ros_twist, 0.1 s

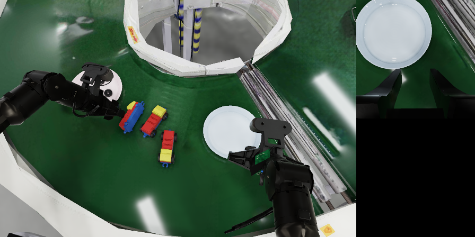R 406 -249 114, 46 5 -89, 11 -99 0, 37. L 437 164 90, 31 -26 -92, 18 96 -21, 54. Camera 168 -115 748, 41 13 -90, 27 -96 -1

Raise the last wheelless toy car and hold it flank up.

right_twist: {linear: {x: 0.000, y: 0.000, z: 0.000}, angular: {x: 0.00, y: 0.00, z: 0.00}}
right_gripper: {position: 0.037}
left_twist: {linear: {x: -0.013, y: 0.015, z: 0.013}, angular: {x: 0.05, y: 0.04, z: 0.03}}
left_gripper: {position: 0.054}
